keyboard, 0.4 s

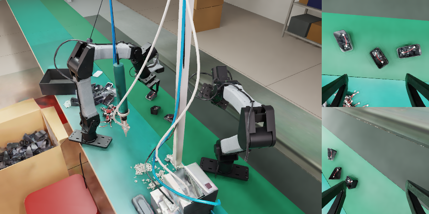R 237 699 971, -5 71 70, 89 36 -30, 90. L -48 717 1102, 32 92 23, 60 -1 -80, 89. Camera 882, 0 61 79, 100 0 0

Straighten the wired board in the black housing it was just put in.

L> s1
